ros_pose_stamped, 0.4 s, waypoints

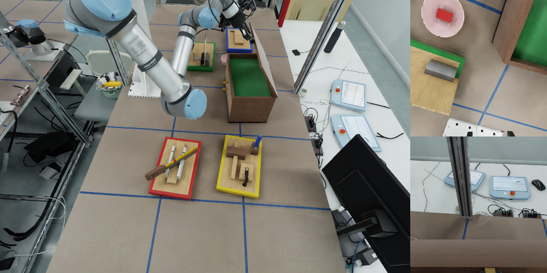R 604 -114 418, 64 5 -76, 7 -100 0, 14. L 456 104 363, -34 -14 -93, 34 -94 2, 42. Camera 415 -1131 1006, -2 57 -82, 100 5 1
right_pose: {position: {x: 0.6044, y: -0.1138, z: 0.4181}, orientation: {x: -0.938, y: -0.033, z: -0.344, w: 0.013}}
right_gripper: {position: 0.0136}
left_pose: {position: {x: 0.4555, y: 0.1043, z: 0.3626}, orientation: {x: 0.967, y: 0.168, z: -0.185, w: 0.041}}
left_gripper: {position: 0.0418}

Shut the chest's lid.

right_pose: {position: {x: 0.5796, y: -0.1152, z: 0.3984}, orientation: {x: -0.939, y: -0.033, z: -0.343, w: 0.013}}
right_gripper: {position: 0.0004}
left_pose: {position: {x: 0.4554, y: 0.1041, z: 0.3626}, orientation: {x: 0.967, y: 0.168, z: -0.185, w: 0.041}}
